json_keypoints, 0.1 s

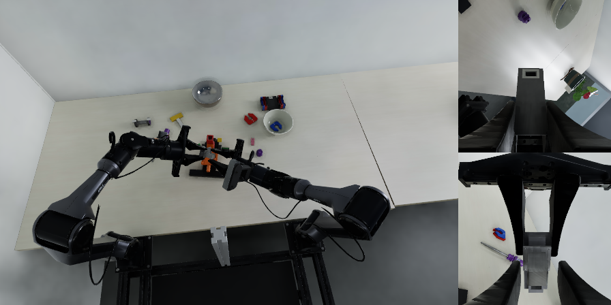R 233 -10 257, 55 83 -13, 66 -34 67, 30. L 249 34 259, 16 -81 -56, 66 -34 67, 26. Camera -156 -33 998, 47 -3 -88, -9 -100 -1
{"right": {"points": [166.8, -108.6, 272.0, 216.1, -1.0, 240.0, 249.4, -18.0, 273.4]}, "left": {"points": [229.8, 131.3, 326.4, 264.0, 26.4, 273.9, 233.6, 41.8, 243.3]}}

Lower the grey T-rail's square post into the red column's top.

{"right": {"points": [163.1, -115.6, 272.0, 211.2, -7.7, 238.9, 245.7, -24.9, 273.4]}, "left": {"points": [229.8, 131.3, 326.4, 255.4, 30.8, 265.3, 242.2, 37.5, 251.9]}}
